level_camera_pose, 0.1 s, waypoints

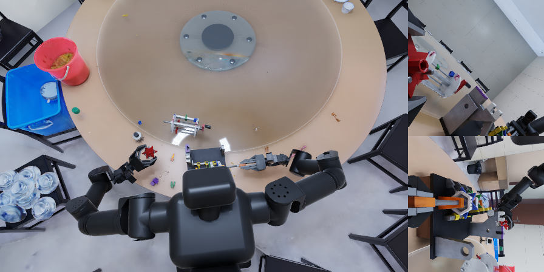R 194 1146 228, -96 26 -9, -10 0 100, 14. L -302 1086 293, 78 -5 63, 48 69 -54, 83. Camera 1258, -2 94 33, 100 2 0
R548786307404526491490500600014 L425771323578495563548569446083

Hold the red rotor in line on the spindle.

R548786307404525491490500600000 L440763325592501540519587455043
